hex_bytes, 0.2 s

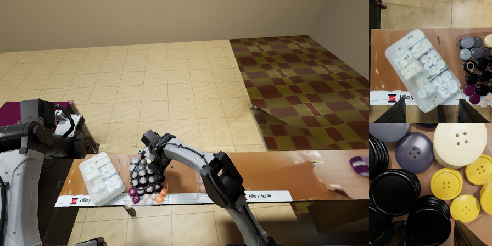R -108 776 390, -19 98 10, 48 0 88, 42. L -337 511 322, -2 89 46, 100 1 3, 43. Camera 815, 1 76 65, 100 -1 0

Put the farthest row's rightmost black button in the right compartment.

8018048047F980E7FEAB1800800800800800800919
